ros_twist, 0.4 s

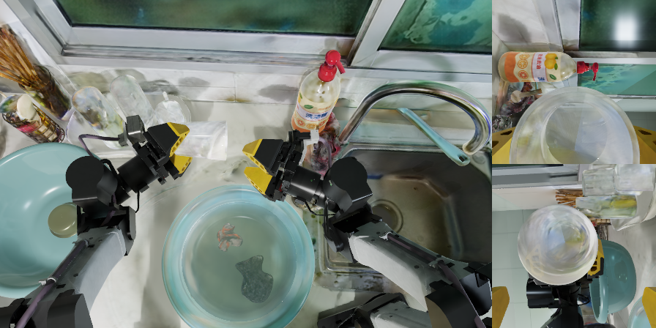R 354 -80 195, 67 74 -4, -5 -1 -100, 92. L 428 28 207, 38 -92 -1, 3 0 100, 66. Camera 140 0 754, 35 -12 -93, -29 -96 1

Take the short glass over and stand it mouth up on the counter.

right_twist: {linear: {x: 0.087, y: 0.093, z: 0.004}, angular: {x: 0.01, y: -0.01, z: 0.00}}
right_gripper: {position: 0.094}
left_twist: {linear: {x: 0.000, y: 0.000, z: 0.000}, angular: {x: 0.00, y: 0.00, z: 0.00}}
left_gripper: {position: 0.024}
